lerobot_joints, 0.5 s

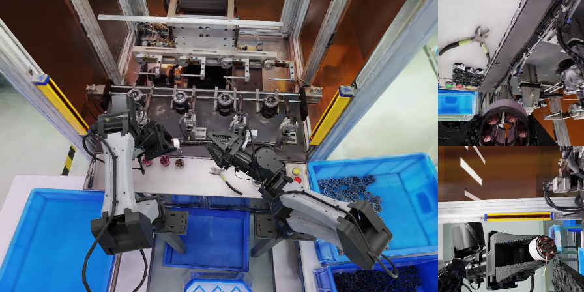R joints 48 53 15 43 -13 96, 194 44 370, 49 87 9, -3 12 -99, 67. L joints 13 61 65 -82 36 -101, 192 166 341, 29 -53 -79, 93 36 9, 35. Camera -196 6 1076, 47 1 -88, 4 -100 1
{"right_j1.pos": 48.0, "right_j2.pos": 52.5, "right_j3.pos": 15.0, "right_j4.pos": 43.3, "right_j5.pos": -13.2, "right_j6.pos": 96.4, "right_grip.pos": 72, "left_j1.pos": 12.8, "left_j2.pos": 60.7, "left_j3.pos": 65.1, "left_j4.pos": -82.1, "left_j5.pos": 36.1, "left_j6.pos": -101.3, "left_grip.pos": 37}

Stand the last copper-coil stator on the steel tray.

{"right_j1.pos": 43.9, "right_j2.pos": 50.6, "right_j3.pos": 11.3, "right_j4.pos": 55.0, "right_j5.pos": -18.3, "right_j6.pos": 103.2, "right_grip.pos": 73, "left_j1.pos": 3.8, "left_j2.pos": 63.1, "left_j3.pos": 73.8, "left_j4.pos": -78.9, "left_j5.pos": 47.2, "left_j6.pos": -106.8, "left_grip.pos": 25}
